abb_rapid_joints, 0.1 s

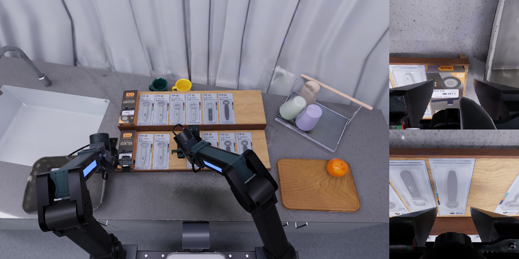R joints 37 125 77 -15 17 33, 405 15 93, 49 4 -87, -4 100 2, 58. L joints 12 101 49 -22 3 9, 322 316 106, 24 3 -97, -5 100 1, 57. Camera -5 -6 1035, 47 2 -88, 1 -100 -1
T_ROB_R: MoveAbsJ [37.1,125.2,77.4,-15.1,16.9,33.1], vmax, fine, tool0;
T_ROB_R: g_MoveTo 57.5;
T_ROB_L: MoveAbsJ [12.3,101.0,48.8,-22.0,2.8,8.7], vmax, fine, tool0;
T_ROB_L: g_MoveTo 57.5;

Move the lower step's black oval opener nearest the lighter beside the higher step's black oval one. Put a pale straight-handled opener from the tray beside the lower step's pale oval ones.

T_ROB_R: MoveAbsJ [37.2,125.6,77.3,-15.3,17.7,33.5], vmax, fine, tool0;
T_ROB_R: g_MoveTo 56.8;
T_ROB_L: MoveAbsJ [19.5,100.5,48.7,-22.1,5.8,16.9], vmax, fine, tool0;
T_ROB_L: g_MoveTo 57.1;
